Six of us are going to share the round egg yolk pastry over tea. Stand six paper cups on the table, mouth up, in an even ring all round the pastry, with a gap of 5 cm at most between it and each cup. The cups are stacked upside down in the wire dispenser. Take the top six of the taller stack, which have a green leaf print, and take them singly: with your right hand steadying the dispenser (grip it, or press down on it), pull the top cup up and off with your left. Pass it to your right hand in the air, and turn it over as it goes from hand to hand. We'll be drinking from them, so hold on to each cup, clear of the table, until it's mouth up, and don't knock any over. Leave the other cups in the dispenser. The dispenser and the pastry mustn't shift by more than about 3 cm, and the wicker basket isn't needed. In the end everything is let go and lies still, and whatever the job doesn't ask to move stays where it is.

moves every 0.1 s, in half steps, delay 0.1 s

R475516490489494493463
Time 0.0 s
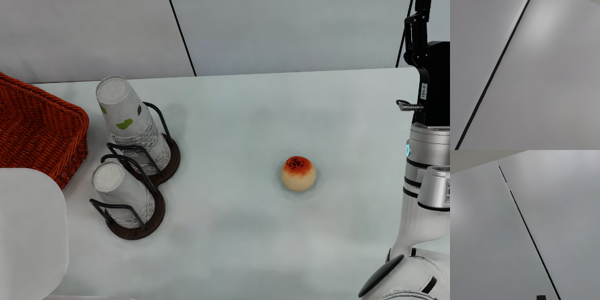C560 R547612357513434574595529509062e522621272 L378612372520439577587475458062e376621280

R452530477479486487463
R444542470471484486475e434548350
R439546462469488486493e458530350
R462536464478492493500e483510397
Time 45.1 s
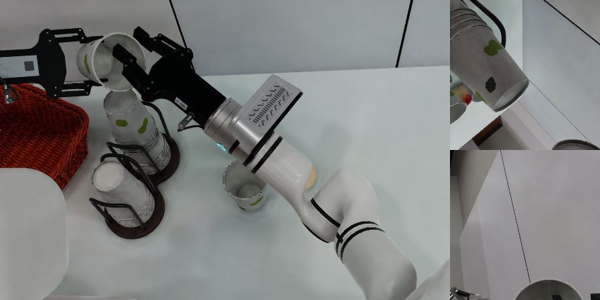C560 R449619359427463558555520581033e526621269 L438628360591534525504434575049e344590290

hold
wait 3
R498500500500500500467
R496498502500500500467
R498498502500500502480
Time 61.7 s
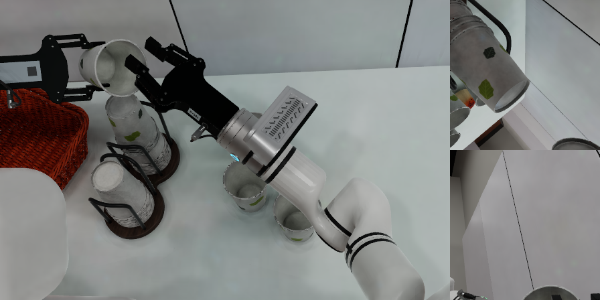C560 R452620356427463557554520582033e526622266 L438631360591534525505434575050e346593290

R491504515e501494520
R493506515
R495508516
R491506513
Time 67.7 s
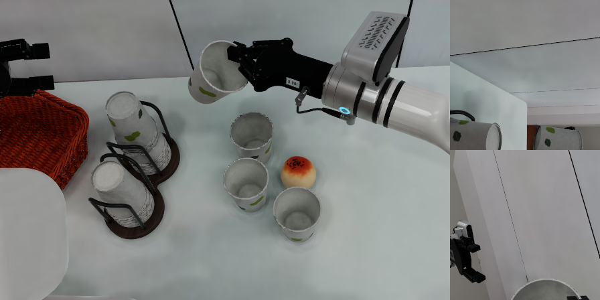C560 R482634364414506550550522584003e551601277 L421624356591534525536407493062e341593282

R554536524490502477498 L500504496559522518500
R554542522490504477498 L500506496565524520500
R550538523491506479498 L500504496557522516500
R546542521490508477498 L500506496559524518500
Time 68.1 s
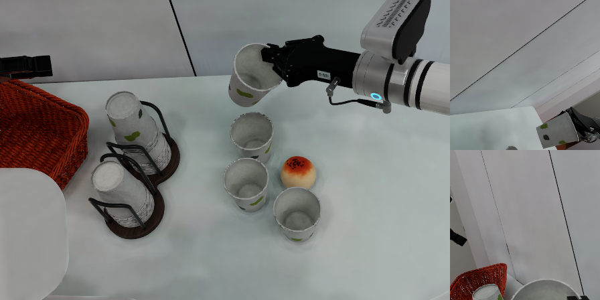C560 R492642368417524551555520581003e553595282 L422624356591534526542427447062e342595282

R546550521488510475498 L498506496567526520500
R539544517491508479498 L500506496555522516500
R533548516491510481498 L498528496537514512500
R533560516489516479498 L496548498529512510500
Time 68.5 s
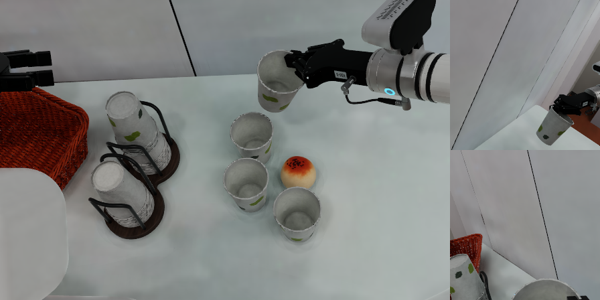C560 R500652372425540553563518576003e554591283 L422624356591534525538462415062e344598282

R527548510491512481498 L496546496518508507500
R520544507491512483498 L500552496518508505500
R519550509489516483498 L498566496522510507500
R515548507491514485498 L498568494518508507500
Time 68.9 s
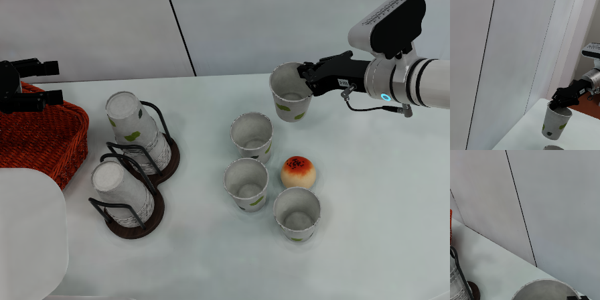C560 R505664373438555556573515566003e555590282 L420636356590534526533483407062e348602282

R513548507495510488498 L502556494518508505500
R506548506497506492498 L502550496516508505500
R500548500498504496498 L500544496512506505500
R500538502498502496498 L502534498512506503500
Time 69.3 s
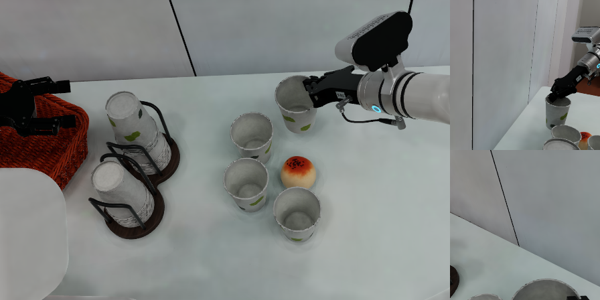C560 R507673374445560558578512562003e554591283 L420646355590534526529495404062e351606283

R500524502 L502526496508504501500
R498518502 L502518498
R496518500 L500516498
R496516500 L500516498
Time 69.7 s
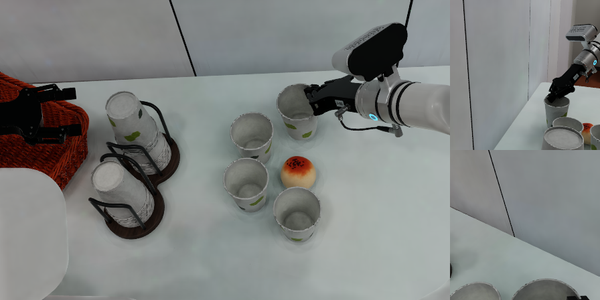C560 R507678374446561558578512561003e551595284 L420650355591534526527500404062e354607284

R496512500 L502512496
R498510502 L500512496
R498512502 L500514496
R498512502 L500514498
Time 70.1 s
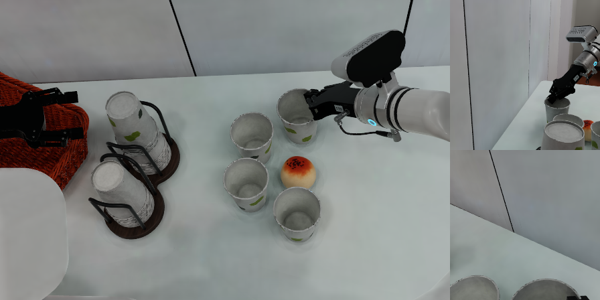C560 R507681374446561558578512561003e549597285 L420653355591534526527500404062e355607285

R498508502 L502510498
L502504498
L502502496
L500502496
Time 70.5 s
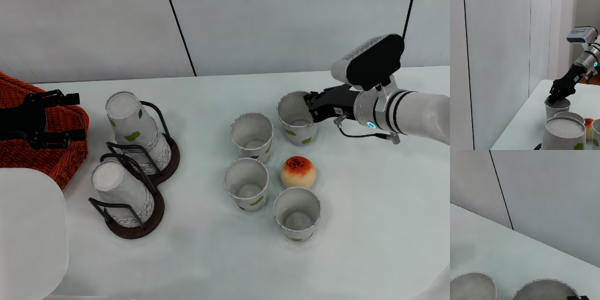C560 R507683374446561557578512561003e547599285 L420654356591534526527500404062e355607286

L500502496
L500502496
L500502496
L500504496
L500504496
L500504496
L500504496
L500502496
L500502496
L498504496
L498504496
L498504496
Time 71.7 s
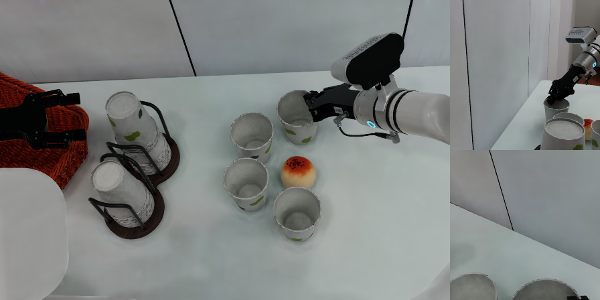C560 R507683375446561558578512561003e547598285 L420654355591533526527500404062e356607286

L498504496
L498504498
R500498500500502500523 L498504498
R500498500500502500523
R509472489500500500517 L500502496
R517448483 L500502496
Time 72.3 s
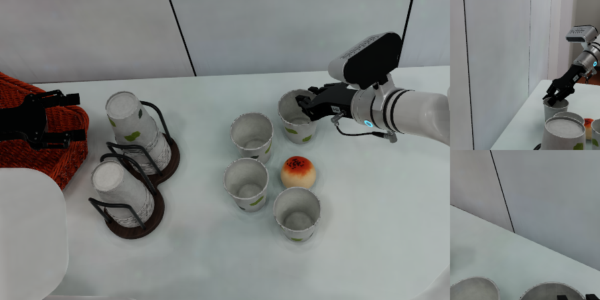C560 R506681374445561558578512561023e549598284 L420654355591534526527500404062e356607286

R512446467506496502500
R501460450508494501500 L500504496
R490472441506496504500 L498504496
R482486445508496503500 L500502498
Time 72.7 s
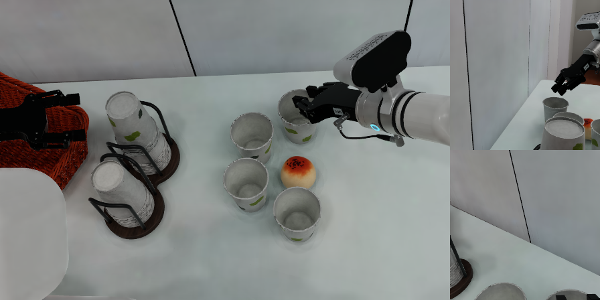C560 R504671367442557558575512565024e558592276 L420654355591534525527500404062e356607286

R474502442506496504500
R462510434504496504500
R475506460
R475508460504498504500
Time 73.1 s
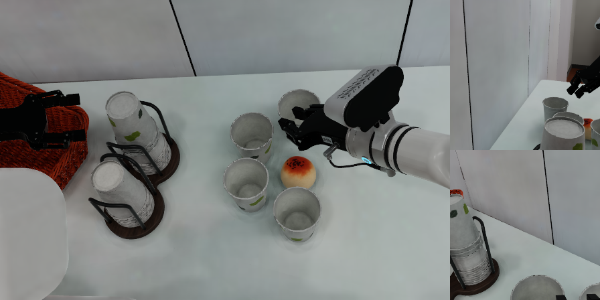C560 R498670356438552559573510568024e561594266 L420654355591534525527500404062e356607286

R465506452508496503500
R450510435504494506500
R471506462
R470504466504498504500
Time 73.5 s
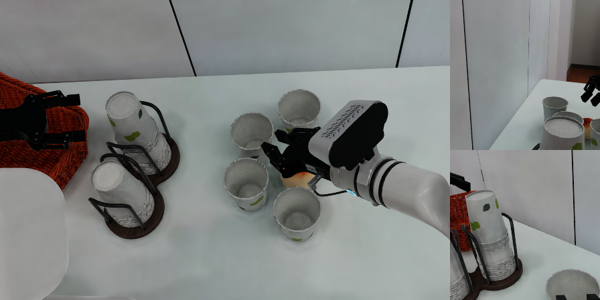C560 R491671347435548559570509571024e560599258 L420654355591534525527500404062e356607286

R457504457508496503500
R442508442507494508500
R466504466502496504500
R462504470502496504500
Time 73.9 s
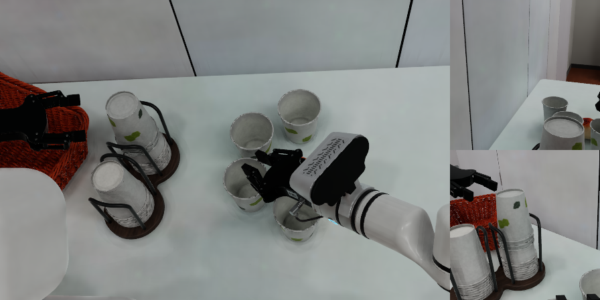C560 R483672339432544559568507573024e558604251 L420654355591534525527500404062e356607286

R452502465506496504500e474530466
R437504452506494506500
R458502469504496506500
R458502473504496506500
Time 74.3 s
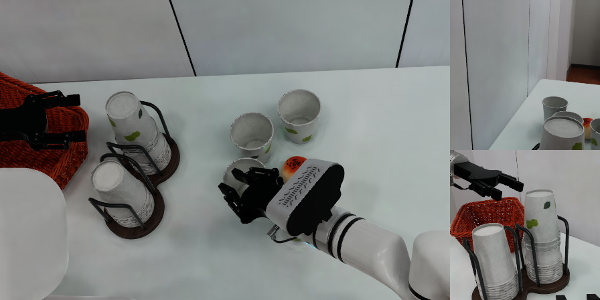C560 R473672332429540558565505576024e553609245 L420654355591534525527500404062e356607286

R448504471506496504500
R431504462506494506500
R454502475504496506500
R456502477504498506500 L512504503
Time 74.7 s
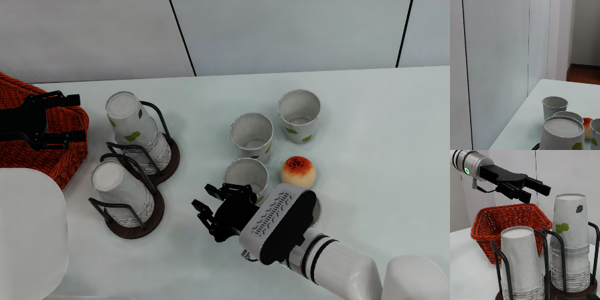C560 R462672326425534557561504579024e546614240 L420654355591534525527500404062e356607286

R446506472506496504500 L524510506
R429504465506494506500 L535512508
R454502477502496504500 L524506506
R453504493502498504500 L533504510
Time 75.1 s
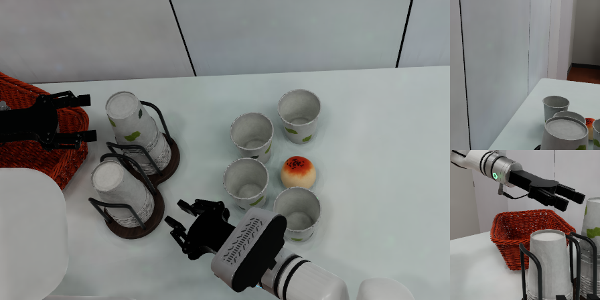C560 R453673321423530556559501581024e540618238 L424656356591534525527500404062e358608287

R448510503506496504500 L541506513
R442508504506496506500 L545504511
R452502503504496504500 L535504510
R468500502 L522502507
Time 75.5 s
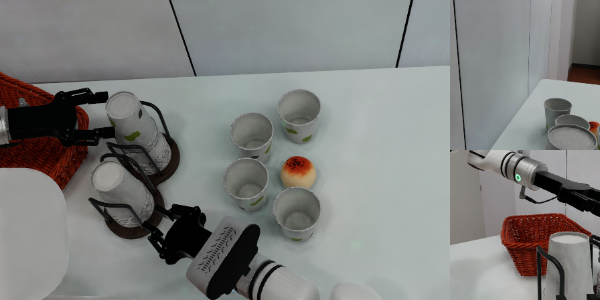C560 R443675321421527555557500582024e533622239 L431657358591534525527500404062e361610288

R478502505 L518500505
R483508511 L516500505
R481506511 L516498505
R485504509 L514498505
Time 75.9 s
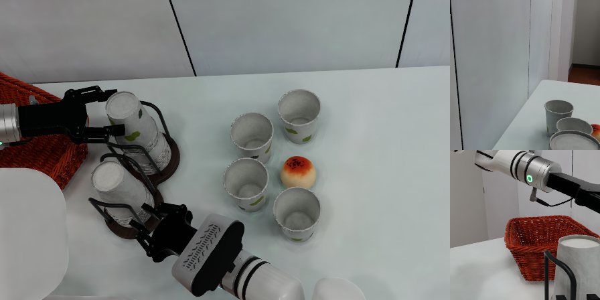C560 R439676323420526554556500583024e529623241 L434658359591534525527500404062e362610289

R486504507 L512498503
R491504509 L512498503
R491504509 L510500503
R491504509 L510500503
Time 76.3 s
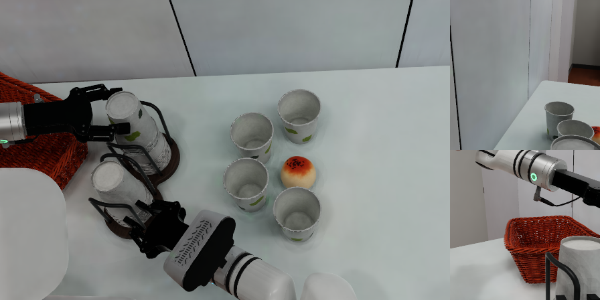C560 R436676324420526554556500583024e527624243 L436658359591534525527500404062e363611289

R490504505 L508500503
R494502502 L506500502
Re507498508 L504498502
Re509498507
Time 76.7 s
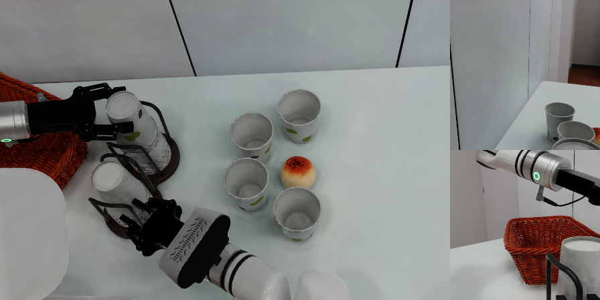C560 R435677325420526554556500583024e526625244 L437658360591534525527500404062e364611289

R504502500
R504504500
hold
hold
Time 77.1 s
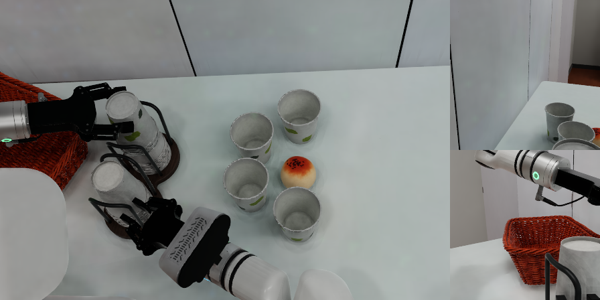C560 R435677325420526554556500583024e527624245 L437658360591534525527500404062e364611289

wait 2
R498500500500500500476 L502500500500500500460
R498500500500500500476 L502500500500500500460
R498500500500500500487 L502500500500500500460
R498500500500500500495 L500502500500500500460
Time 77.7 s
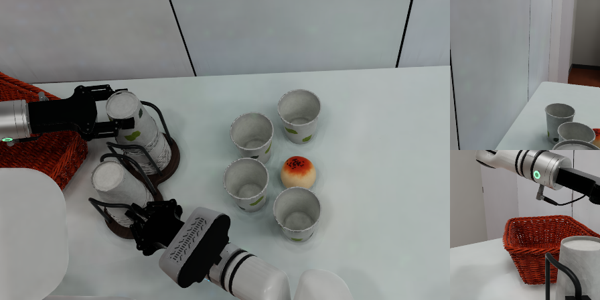C560 R435677325420526554556500583006e527624245 L437658360591534525527500404049e364611290

R498500500500500500495 L500502500500500500460
R500500500500500500495 L500500500500500500460
hold
hold
L498478500
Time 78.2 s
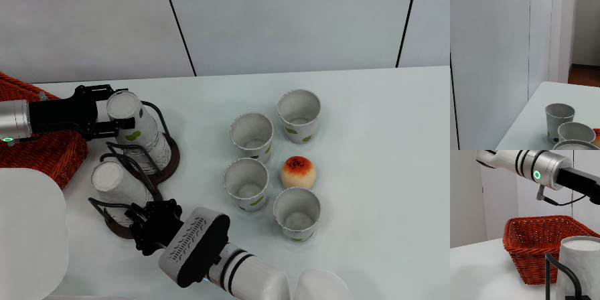C560 R435677325420526554556500583007e527624245 L438658360591534525527500404049e363611289

L498454500
L494420500
L492402501
L492390503
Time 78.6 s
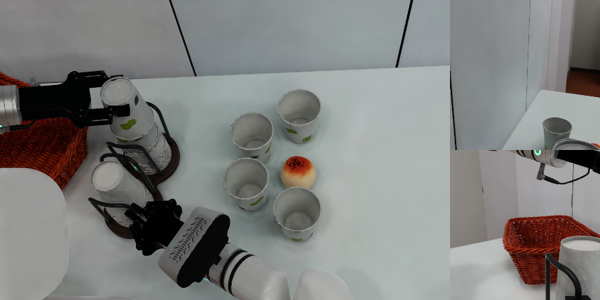C560 R435677325420526554556500583007e527624245 L439645360591533525526499404049e359609287

L490392503
L490436503
L492480503
L496504500
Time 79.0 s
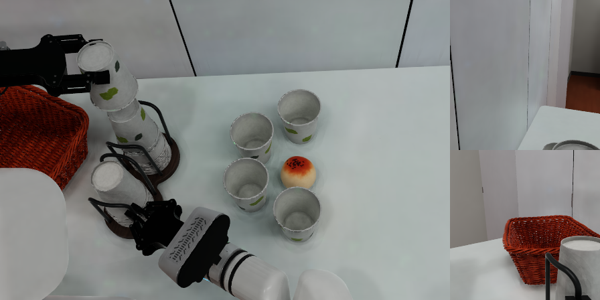C560 R435677325420526554556500583007e527624245 L438628360591533525527500404049e352604287

L496502500
L496502500
L496502500
L496502500
L496502500
L496502500
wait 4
R500500500500500500528 L500500502474490494490
R502500498500500500528 L500500500449482487490
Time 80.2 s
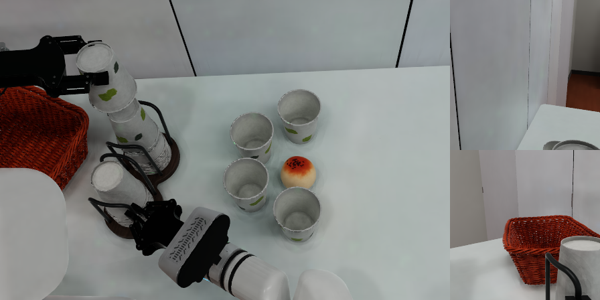C560 R435677325420526554556500583009e527624244 L438629360591534525528496404049e352603287

R525490484500500502521 L500498502433474480490
R546482469500500506505 L500496502420470477490
R555468482503502512500 L500498502429472481490
R550452505505504518500 L500498504441476484490
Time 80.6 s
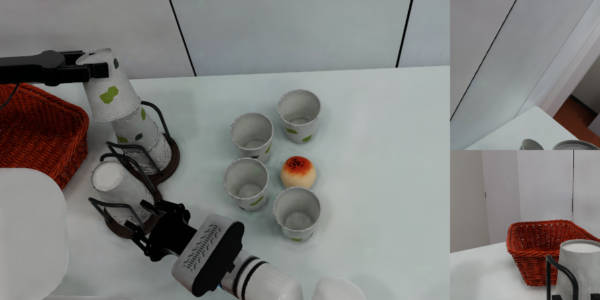C560 R440674322419523554556501583032e531623242 L437629360591535525541446427049e350601287

R543440513505504520500 L502496502445480484490
R531442520503502518500 L500496502447480484490
R524440530505502518500 L500496502449480485490
R518436537507502520500 L500498502447480486490
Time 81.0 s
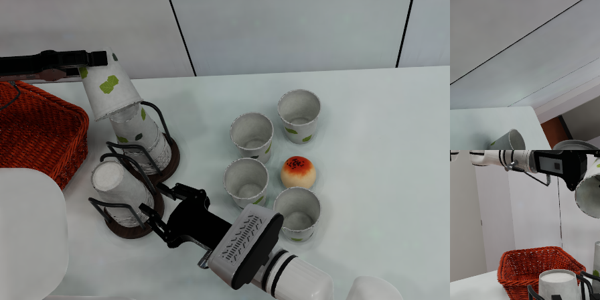C560 R448660326418508557557505582033e534621241 L437629360591534525541415468049e349599288

R512460523503500514500 L502498500467488490490
R512460525503500512500 L502496502467488490490
R514448531505502516500 L500498502453482487490
R519438539505502520500 L500498502447480486490
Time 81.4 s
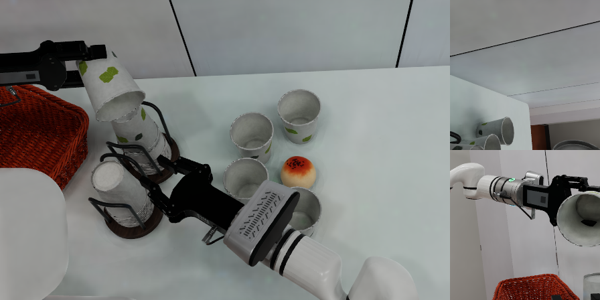C560 R451650332418498558558509581033e535621244 L438629359591534524535406501049e348598288

R510460523503500514500 L500496504467486490490
R512456525505502514500 L500496504467486490490
R514446531505502516500 L502496502453482487490
R517434539505502520500 L502498500447480486490
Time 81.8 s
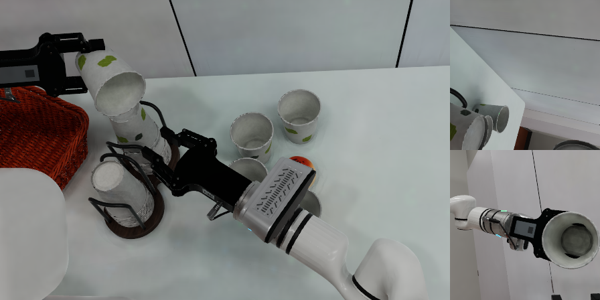C560 R453642337419489558557512581033e535621247 L437629360590534525527408530049e347596288

R510458523503500514500 L502494502467488490490
R510460525503500514500 L500496502467488490490
R514448531505502516500 L502496502453482485490
R519434539505502520500 L500498502447480486490
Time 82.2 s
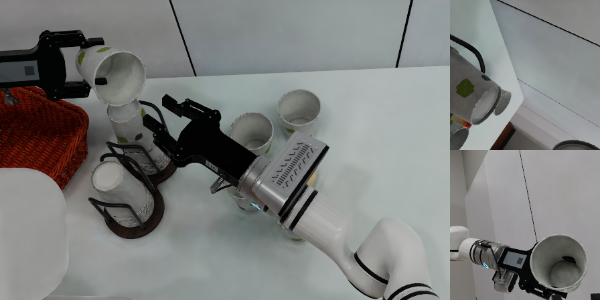C560 R456632343422479558556515581033e535622252 L438629359591534525514421560049e346594289

R510458523503500514500e504496524 L500498504467486490490
R494466530505500512500 L500496504490496497490
R485468539505500514500
R481462541505502516500
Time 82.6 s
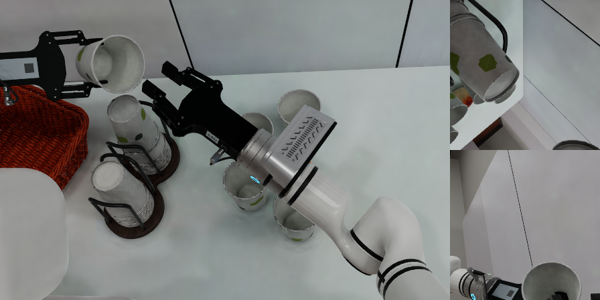C560 R457624350425469558555518581033e533621258 L437629360591534525505434575049e345592289

R480470531503500512500
R489482517500500506500
R489494513
R485502513
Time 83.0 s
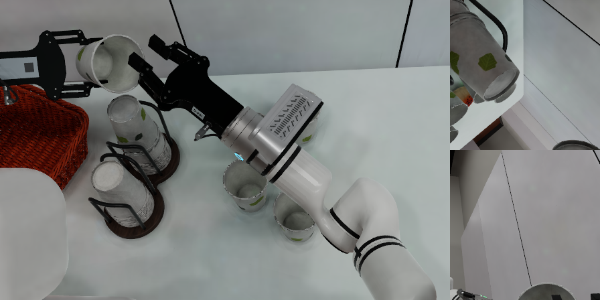C560 R454619356427464558555520581033e528622264 L438629360591534525505434575049e345592290

R483500515
R485500511
R489500511
R491500509e499494520
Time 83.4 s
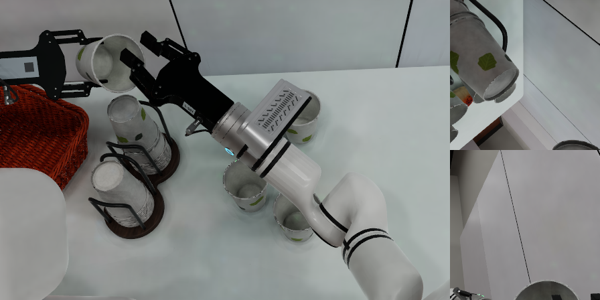C560 R451619358427464558555520581033e526622267 L438629360591534525505434575049e345592290

R491500511e501492520
R493502513
R495500508
R496500502
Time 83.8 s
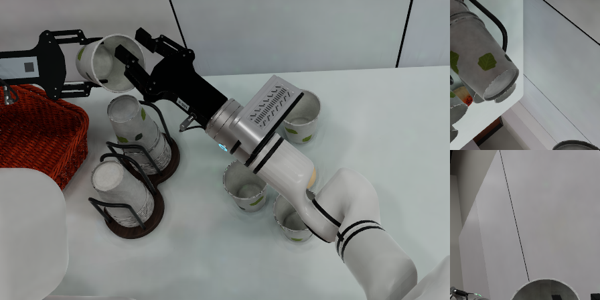C560 R449619359427464558555520581033e526621269 L438629360591534525505434575049e345592290

hold
hold
hold
hold
R500498500500500502467
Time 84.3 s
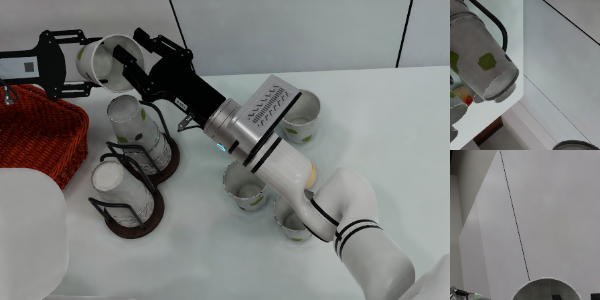C560 R449620359427464558555520581033e526621270 L438629360591534525505434575049e345592290

R502496500500500500467
R500496500500500500480
hold
hold
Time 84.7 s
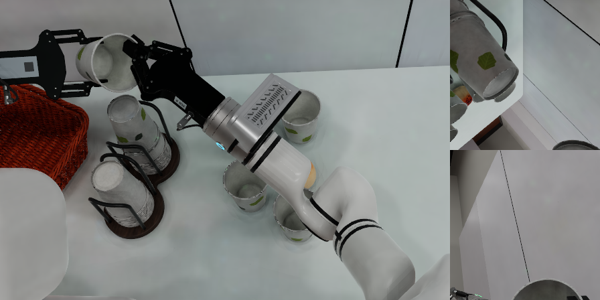C560 R449619360427463558555520581004e526621270 L438629360591534525504434575049e345592290

hold
R502500498 L498500500500500500514
R504500498 L498500500500500500514
R521492491 L469490492502500500512
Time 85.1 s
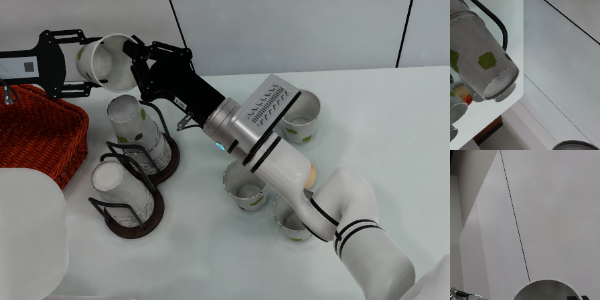C560 R449619359427463558555520581003e527621269 L438629360591534524505434575055e345592289

R539484481498498498498 L445480486
R537490485 L447482489
R549506485493494488498 L451482487
R559512478487488483498 L447480486
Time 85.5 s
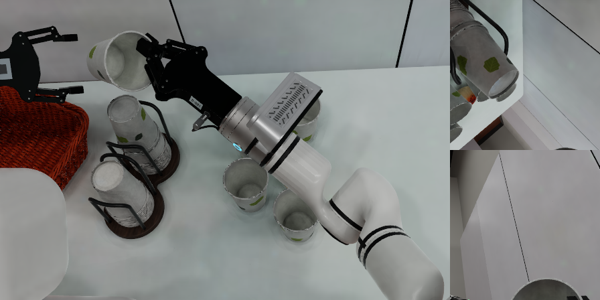C560 R455616356426465557553522582003e534619265 L429625357591534524505433574062e342590286

R571514481489492479498 L443482488
R565530482488492477498 L467490492525508508500
R563542484488492477498 L490496499551518515500
R565544486488492477498 L500498498561522516500
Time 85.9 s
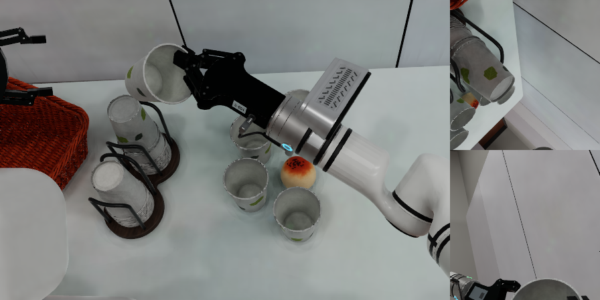C560 R469621352418482554550523584003e549611263 L421623356590535525514421559062e339588283

R539528489493496486498 L502500498535514508500
R540528491493498484498 L502502498535514510500
R547536485491496483498 L502500500553520514500
R563544486488498477498 L504498498559522516500
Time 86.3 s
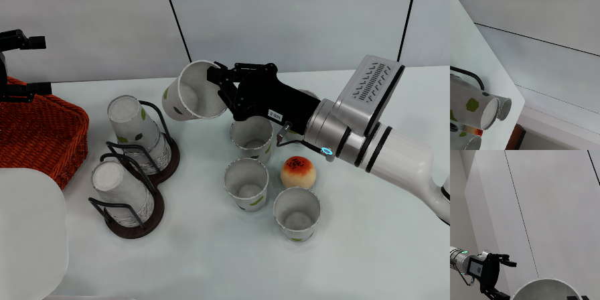C560 R476627350415493552550523584003e555605262 L421623356590535525526409532062e340590282

R539528489493498484498 L504502496535514508500
R542526491495500486498 L502500498535514508500
R549538487491500483498 L500500500551520515500
R563546486488502477498 L502498500559522516500
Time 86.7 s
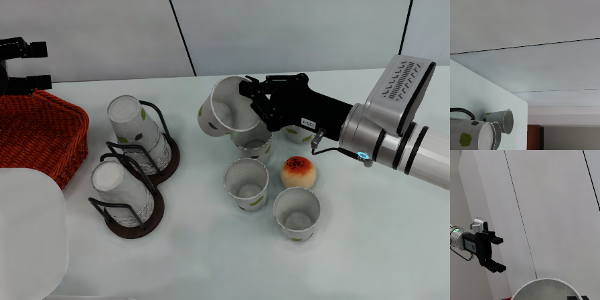C560 R485633348414505551551522583003e560599261 L421623356590535525537407496062e341592282

R541528489493502484498 L504500498535514510500
R541528489493504486498 L504500496535514508500
R549538485489504483498 L502500498553520512500
R565546486486506477498 L502500498559522516500
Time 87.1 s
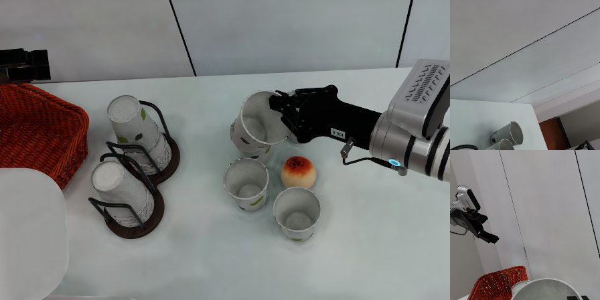C560 R495640345417518552555521581003e564594259 L421623356590535525542419460062e342594282

R540526491493504486498 L500500498535514510500
R540528491493506486498 L502498498537514510500
R551538487491510483498 L502500500555522514500
R565544484489512479498 L504498498561524516500
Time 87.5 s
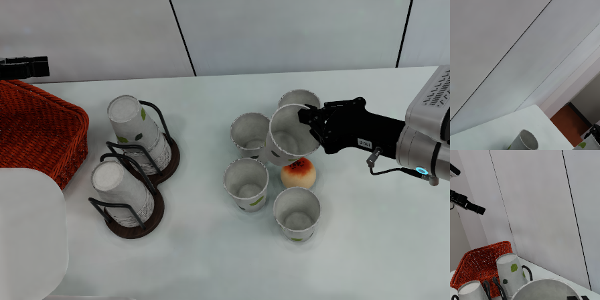C560 R504646344422531554561519577003e566589256 L421623355590535525542443429062e343596282

R561548484487512479498 L502522500543516511500
R557552486487514479498 L500542498528512506500
R549548487489514481498 L498550498520508505500
R539550487489514483498 L500554498518508505500
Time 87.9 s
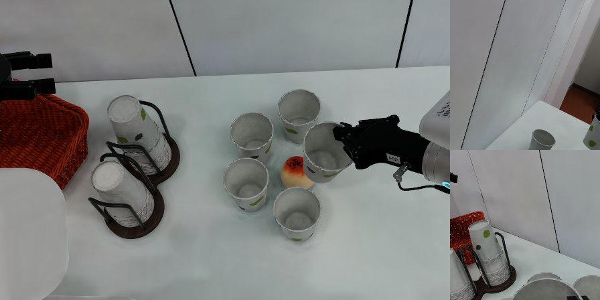C560 R517657341434548558572516568003e569583252 L421629356590535525535473410062e346600282

R531554490489516483498 L500566498520508505500
R530556492487516483498 L500574496520508505500
R520534495491510491498 L504542496512506501500
R512534499498504494498 L504536498510506501500
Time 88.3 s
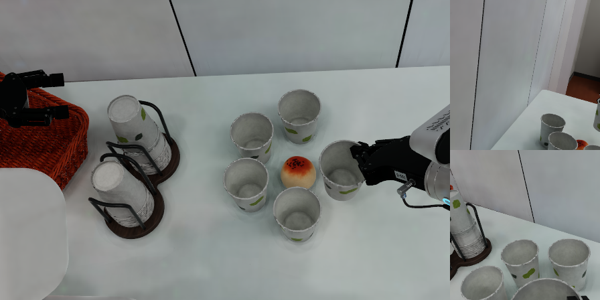C560 R522667339445558560579514559003e569583250 L420642355590535525531487406062e350604283

R506544500498504496498 L504542502516506503500
R504550496496504496498 L504548500514506503500
R502538498498504496498 L504536498512506501500
R502526500 L504522500508504501500
